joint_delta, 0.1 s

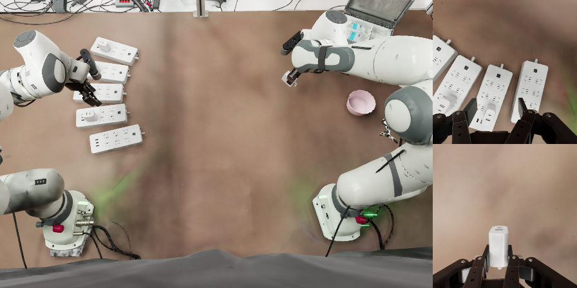R joints 8 4 7 -136 11 141 -38, 484 -374 158, -1 14 -99, 69 -72 -11, 28. L joints 10 -18 -24 -152 -27 137 69, 397 408 196, 1 -21 -98, -88 -46 9, 68. Camera -169 -28 1210, 34 -2 -94, -3 -100 1

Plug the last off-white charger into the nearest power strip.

R510493518507540494458472 L484501497520449480453501
